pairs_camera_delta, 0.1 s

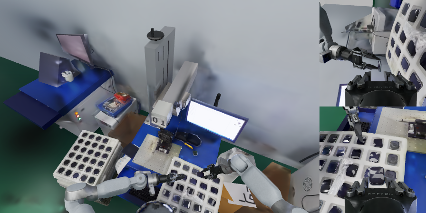R 289 464 1151, -57 48 67, 19 -71 67, 40. L 160 464 1116, 98 0 22, -16 69 71, 32. Camera 1295, -1 -68 -73

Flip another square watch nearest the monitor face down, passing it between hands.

R: position x=-23 y=-5 z=-9 rotation rx=+0.9 ry=-4.9 rz=-3.1 grip=-40 | L: position x=+0 y=+0 z=+0 rotation rx=-0.1 ry=-0.1 rz=+0.0 grip=+1
